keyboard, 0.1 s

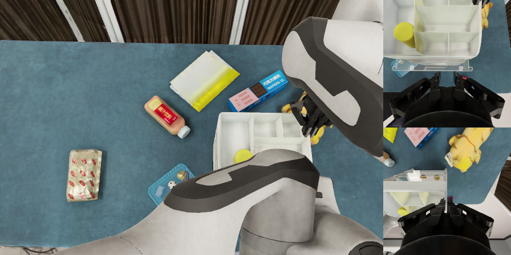R 268 611 237, -1 94 -35, 100 0 -2, 5. L 199 673 77, -1 94 34, 100 1 -2, 36. Camera 852, -1 93 37, 100 1 0

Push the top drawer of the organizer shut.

R> x5 L> w4
